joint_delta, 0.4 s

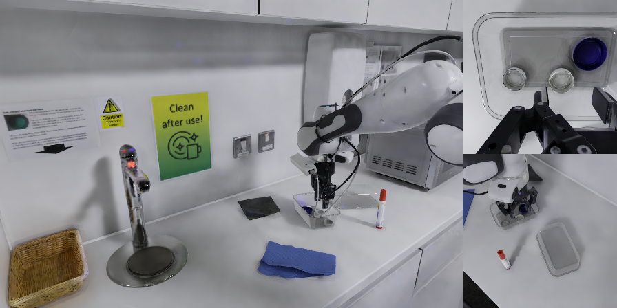R joints 21 34 -41 -95 24 120 90, 653 -154 50, -1 -3 -100, 89 -46 0, 54. Camera 132 642 533, 75 -58 -31, -61 -79 -2

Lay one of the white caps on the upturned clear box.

R489509518483522526483499
